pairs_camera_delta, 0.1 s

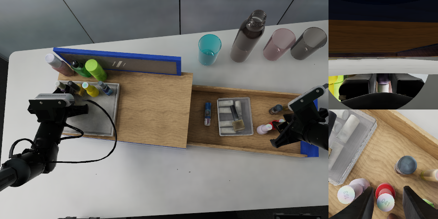R 341 35 689, -16 -16 97, 85 -52 5, 32. L -288 -58 697, 4 -80 60, -100 0 6, 19. Camera 780, -7 -22 -97

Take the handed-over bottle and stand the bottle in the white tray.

R: position x=-3 y=+1 z=+0 rotation rx=-0.2 ry=-0.3 rz=-0.6 grip=-1 | L: position x=-1 y=+3 z=+1 rotation rx=+0.0 ry=+0.2 rz=-0.4 grip=-3
